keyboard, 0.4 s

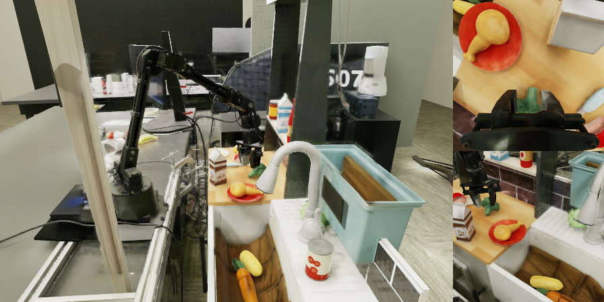R 60 350 790, 6 99 -10, -63 12 77, 30. Camera 543, -1 37 93, 100 2 0

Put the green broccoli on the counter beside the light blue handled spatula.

> d2 r22 s1
